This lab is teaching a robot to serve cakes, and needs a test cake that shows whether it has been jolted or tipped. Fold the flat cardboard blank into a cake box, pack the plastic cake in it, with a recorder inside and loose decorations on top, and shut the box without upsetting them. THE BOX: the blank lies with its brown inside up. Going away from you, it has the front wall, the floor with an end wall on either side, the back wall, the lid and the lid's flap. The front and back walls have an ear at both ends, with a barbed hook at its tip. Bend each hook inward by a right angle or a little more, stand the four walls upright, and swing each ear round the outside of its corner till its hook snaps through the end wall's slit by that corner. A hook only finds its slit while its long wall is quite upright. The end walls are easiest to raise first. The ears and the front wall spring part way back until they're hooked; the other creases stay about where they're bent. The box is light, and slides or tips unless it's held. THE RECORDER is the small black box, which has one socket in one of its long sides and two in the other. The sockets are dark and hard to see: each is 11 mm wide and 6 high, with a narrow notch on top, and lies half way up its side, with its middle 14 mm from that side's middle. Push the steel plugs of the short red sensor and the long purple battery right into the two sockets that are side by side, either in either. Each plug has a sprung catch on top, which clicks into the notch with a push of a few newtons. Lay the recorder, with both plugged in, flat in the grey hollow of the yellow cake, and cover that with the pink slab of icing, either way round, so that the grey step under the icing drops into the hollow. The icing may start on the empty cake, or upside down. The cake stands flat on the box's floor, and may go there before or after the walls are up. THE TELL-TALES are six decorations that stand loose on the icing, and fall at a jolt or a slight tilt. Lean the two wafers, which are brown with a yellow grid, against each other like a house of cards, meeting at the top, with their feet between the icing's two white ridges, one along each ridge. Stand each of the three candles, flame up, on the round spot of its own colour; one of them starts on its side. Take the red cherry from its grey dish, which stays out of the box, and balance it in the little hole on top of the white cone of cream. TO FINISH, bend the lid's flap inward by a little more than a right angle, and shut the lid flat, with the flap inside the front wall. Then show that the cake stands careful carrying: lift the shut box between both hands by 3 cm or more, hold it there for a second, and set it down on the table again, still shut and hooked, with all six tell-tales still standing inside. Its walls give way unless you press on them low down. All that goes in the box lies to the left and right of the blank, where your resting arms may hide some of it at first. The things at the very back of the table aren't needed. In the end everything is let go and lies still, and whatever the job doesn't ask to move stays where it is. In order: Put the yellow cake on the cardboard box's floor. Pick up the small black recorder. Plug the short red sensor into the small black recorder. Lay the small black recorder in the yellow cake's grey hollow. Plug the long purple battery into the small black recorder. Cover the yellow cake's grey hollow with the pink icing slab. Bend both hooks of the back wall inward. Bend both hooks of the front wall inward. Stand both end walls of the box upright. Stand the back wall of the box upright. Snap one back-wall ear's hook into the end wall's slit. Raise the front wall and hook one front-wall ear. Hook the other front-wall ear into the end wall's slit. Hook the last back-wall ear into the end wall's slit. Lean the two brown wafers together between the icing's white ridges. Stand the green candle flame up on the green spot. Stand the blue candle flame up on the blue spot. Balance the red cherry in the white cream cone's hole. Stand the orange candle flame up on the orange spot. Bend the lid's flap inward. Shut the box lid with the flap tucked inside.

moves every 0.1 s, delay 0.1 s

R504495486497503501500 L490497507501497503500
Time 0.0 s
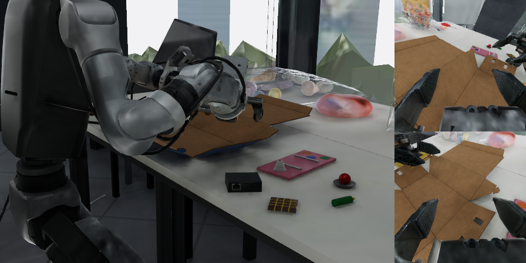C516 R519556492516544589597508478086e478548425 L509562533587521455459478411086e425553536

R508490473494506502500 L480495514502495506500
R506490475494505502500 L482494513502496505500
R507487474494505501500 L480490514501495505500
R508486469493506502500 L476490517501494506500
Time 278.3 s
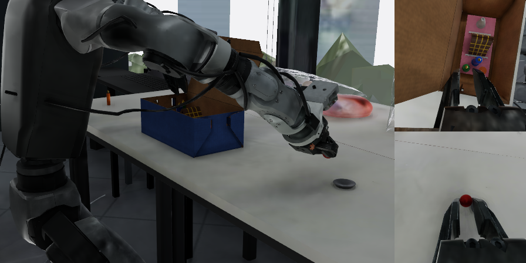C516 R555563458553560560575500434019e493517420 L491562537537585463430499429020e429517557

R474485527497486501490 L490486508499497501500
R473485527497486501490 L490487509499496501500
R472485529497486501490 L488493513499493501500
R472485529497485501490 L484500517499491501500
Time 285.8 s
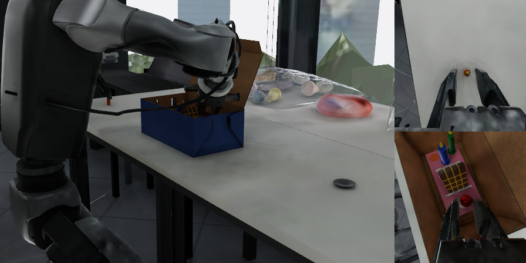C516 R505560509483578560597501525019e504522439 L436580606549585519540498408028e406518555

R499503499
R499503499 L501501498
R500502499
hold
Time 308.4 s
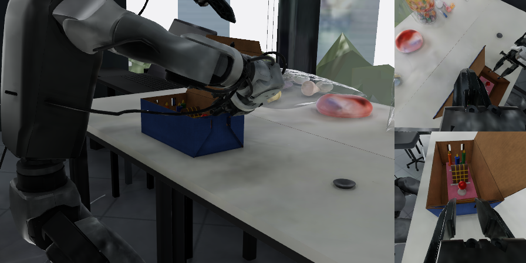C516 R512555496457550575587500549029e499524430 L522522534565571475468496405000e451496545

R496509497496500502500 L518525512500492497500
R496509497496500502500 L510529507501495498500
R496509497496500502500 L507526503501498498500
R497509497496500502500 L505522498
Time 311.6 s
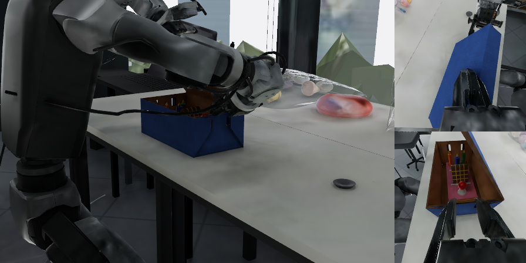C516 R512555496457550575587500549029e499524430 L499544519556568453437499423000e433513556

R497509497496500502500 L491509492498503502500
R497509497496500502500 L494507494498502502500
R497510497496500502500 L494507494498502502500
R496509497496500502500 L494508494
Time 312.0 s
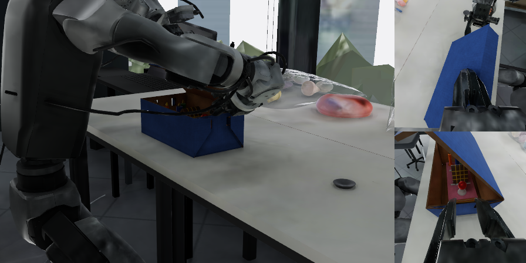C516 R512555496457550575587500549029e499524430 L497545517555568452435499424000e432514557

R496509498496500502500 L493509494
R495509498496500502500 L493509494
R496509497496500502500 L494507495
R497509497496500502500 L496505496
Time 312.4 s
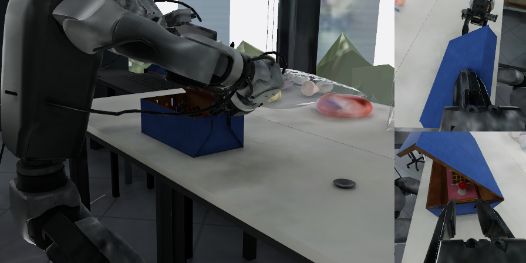C516 R512555496457550575587500549029e499524430 L496547516555568451435499424000e431515557

R497509497496500502500 L497504497
R497509497496500502500 L497504497
R496509497496500502500 L497504497
R496509497496500502500 L497504497
R496509497496500502500 L497504497
R496509497496500502500 L497504497
R496509497496500502500 L497503498
R497509497496500502500 L498503498
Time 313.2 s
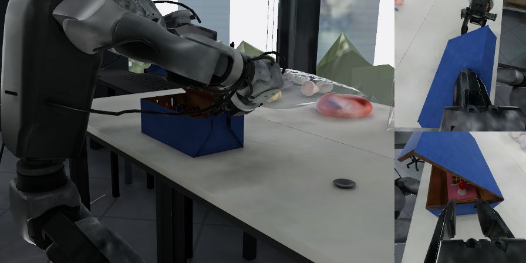C516 R512555496457550575587500549028e499524430 L495547516555568451435498424000e430515557

R497509497496500502500 L498503498
R497509497496500502500 L498502498
R496509497496500502500 L498503498
R496505499498499502500 L498503498
R495501501499499501500 L498502499
R495497502500499501500 L499502499
R495494504501499501500 L499502499
R490491493505504503493 L499502499
R486488483510508504493 L499502499
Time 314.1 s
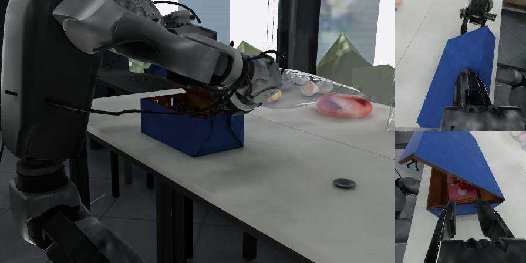C516 R512555495458550576588501548027e498523428 L495548515554568450434498425000e430515557

R481483476514511505487 L499502499
R479478478517512505490 L499502499
R480468487520513503491 L499502499
R480462496520514502495 L499502499
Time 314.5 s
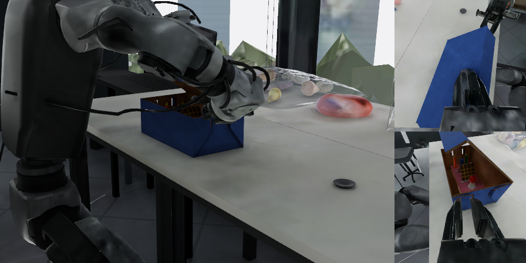C516 R506553483468539586594503534012e491517418 L495548515554568450434497425000e431516557

R481456505520514502500 L499502500
R481455509520514503500
R484464516516510503494
R486476520511507503494
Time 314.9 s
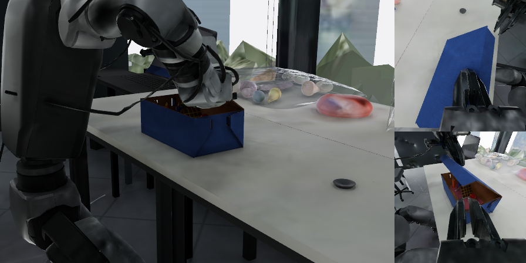C516 R500541482483521596599499517003e487507415 L495548515554568450434497425000e431516557

R489489523505503502500
R490498524
R493505517
R495511509
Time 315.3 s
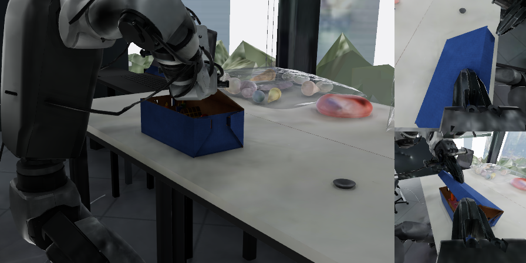C516 R497537490489513598599499512000e487509415 L495548515554568450434497425000e431516557

R499513504
R503513504
R506513504
R507512505
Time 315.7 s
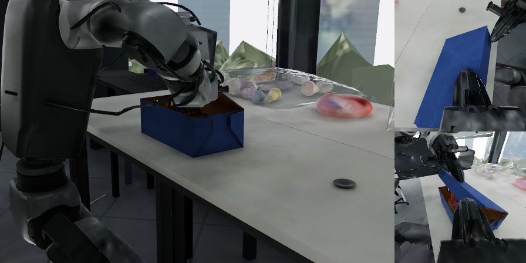C516 R498540492487512598599499513000e488514415 L495548515553568450434496425000e431516557

R500509500
R493507495
R497510486497499501500 L501498500
R503511480497496500500 L501498500
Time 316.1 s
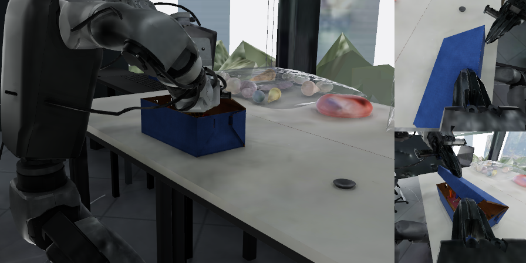C516 R499543491488514598599500512000e488516415 L494549515553569450434496425000e431516557

R513514475496494499500
R518515474495494500500
R518514477495495500500
R510508486497497501500
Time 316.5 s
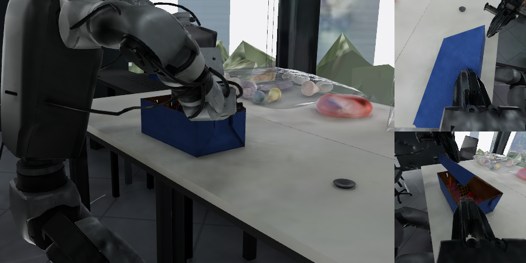C516 R503548483482521596598499519000e488516415 L494549515553569450434496425000e431516557

R508507489498497501500
R507506490499497501500e498509499
R509506490498498500500
R508505491
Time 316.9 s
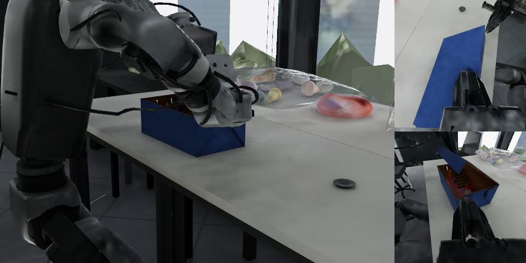C516 R507551479478524595597500522000e488518415 L494549515553569450434496425000e431516557

R506503493499498500500
R505503495
R505502496499498500500
R504503495
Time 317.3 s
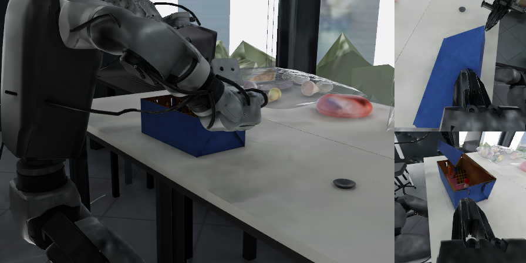C516 R509552476476526594597500524000e488519415 L495548515553568450434496425000e431516557

R504503495
R503502497
hold
R500498501
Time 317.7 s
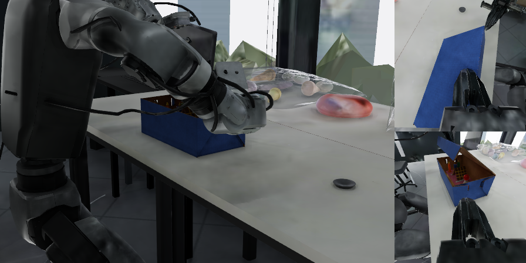C516 R510553474476527593597501525000e488520415 L495548515553568450434496425000e431516557

R500498502
R499498502
R500498502
R499498502
R500498502
R499498502
R500498502
R500498502
R500499501
R499499502
R499498502
R499498502
hold
L499505500500498500500
L497509499500497500500
L495514498
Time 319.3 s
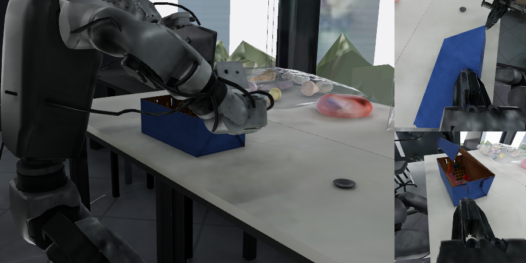C516 R511553474476527593597500525000e488520415 L495549515554568451435497424000e430516557

L492517496500498502500
L492520496
L491522496
L491522496500501503500
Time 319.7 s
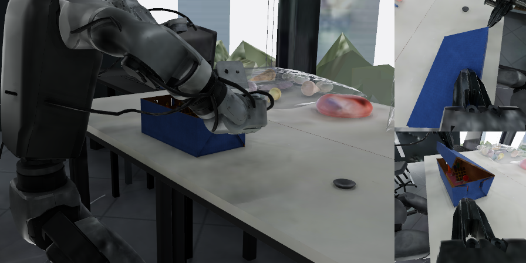C516 R511553474476527593597500525000e488520415 L494552514557567452437498422000e429519557

L492522497
L493520497
L494520498501501503500
L495519499501500503500
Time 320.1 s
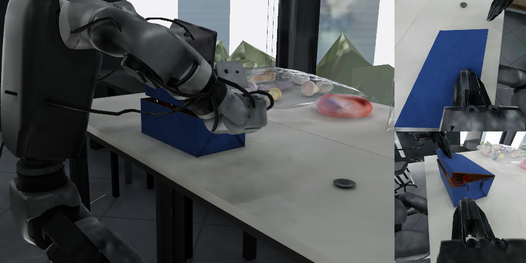C516 R511553475476527593597500525000e488520415 L493557513557566452437497422000e427521557

L495519499501500503500
L494518500501500503500
L493517500501500504500
L494514500501500504500
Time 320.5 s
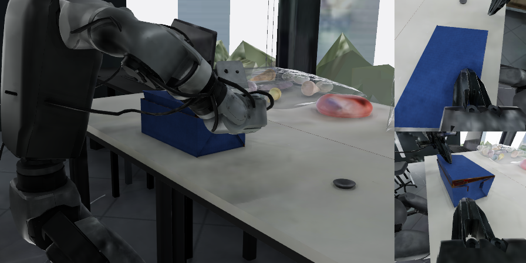C516 R511553475475526593597500525000e488520415 L492560513557566451437497422000e427523556

L493515501502500505500
L491516502502500506500
L490518503502500507500
L489518504502499508500
